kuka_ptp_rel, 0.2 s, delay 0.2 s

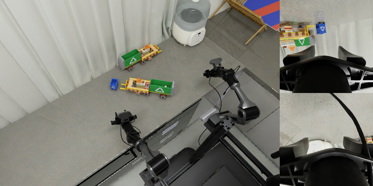R joints -22 61 -55 -5 47 5, 269 -421 198, 62 -25 -74, 37 93 0, 77. L joints -1 78 -35 30 -20 -16, 391 263 145, 92 -24 -32, 29 95 13, 55. Camera -135 486 1302, 43 -30 -85, -58 -81 0

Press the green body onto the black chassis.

R: GRIP(78.2)
L: PTP_REL {A1 1.28, A2 -3.55, A3 0.50, A4 -0.10, A5 4.03, A6 -0.78}
L: GRIP(54.3)
